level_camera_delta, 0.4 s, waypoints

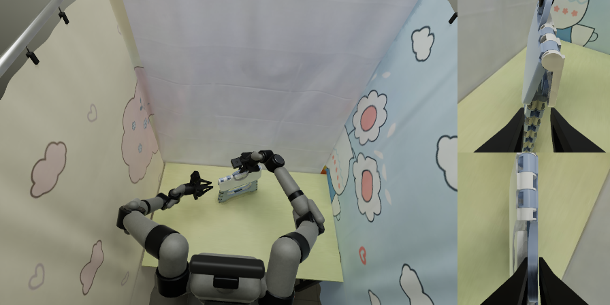R 90 1127 647, -46 89 -3, -35 -15 92, 9. L -62 1191 596, 92 25 31, 35 -13 -93, 24. Camera 1408, 2 83 56, 100 -3 0

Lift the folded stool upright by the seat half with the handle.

R488488518499499500491 L500500500500500500501
